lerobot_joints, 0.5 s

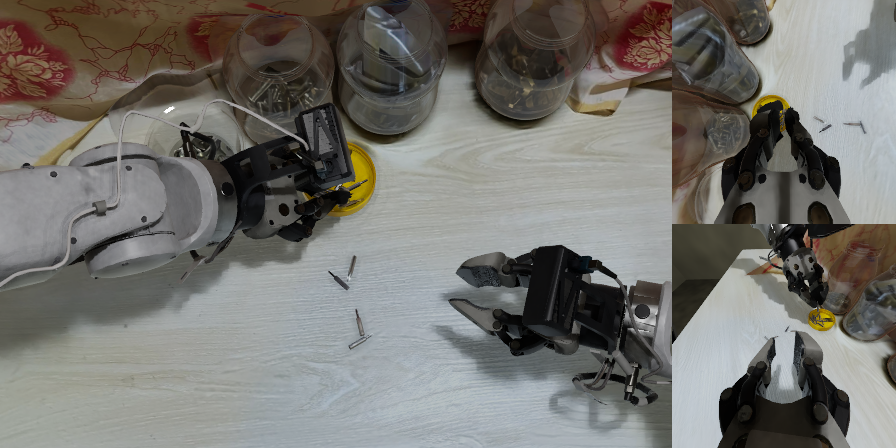R joints 2 -61 -58 -65 -33 -31 -59, 422 -75 123, 0 97 -24, 100 0 0, 25. L joints 19 -51 11 -82 30 -4 -6, 499 68 78, 47 -63 -62, -85 -51 -13, 3. Camera 188 -17 1036, 28 8 -96, 26 -97 0
{"right_j1.pos": 2.3, "right_j2.pos": -60.8, "right_j3.pos": -58.4, "right_j4.pos": -65.2, "right_j5.pos": -33.0, "right_j6.pos": -31.4, "right_j7.pos": -59.0, "right_grip.pos": 21, "left_j1.pos": 18.9, "left_j2.pos": -51.2, "left_j3.pos": 11.3, "left_j4.pos": -82.3, "left_j5.pos": 30.4, "left_j6.pos": -3.6, "left_j7.pos": -6.2, "left_grip.pos": 3}

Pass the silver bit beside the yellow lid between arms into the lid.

{"right_j1.pos": 3.8, "right_j2.pos": -57.9, "right_j3.pos": -59.3, "right_j4.pos": -66.0, "right_j5.pos": -35.2, "right_j6.pos": -32.3, "right_j7.pos": -60.6, "right_grip.pos": 27, "left_j1.pos": 22.0, "left_j2.pos": -56.2, "left_j3.pos": 10.6, "left_j4.pos": -80.9, "left_j5.pos": 29.3, "left_j6.pos": 12.4, "left_j7.pos": -11.9, "left_grip.pos": 0}
